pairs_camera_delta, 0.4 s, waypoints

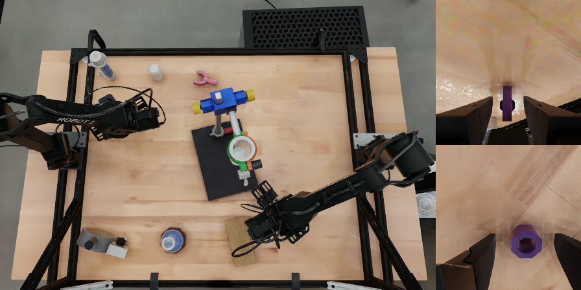R 169 198 911, 1 21 98, -61 -77 17, 47. L -313 -101 974, -29 -31 91, -85 52 -10, 34. Camera 949, -1 -21 -98

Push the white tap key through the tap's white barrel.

R: position x=+0 y=+0 z=+0 rotation rx=+0.0 ry=+0.2 rz=+0.0 grip=-45 | L: position x=+0 y=+0 z=+0 rotation rx=+0.0 ry=+0.2 rz=-0.1 grip=-34
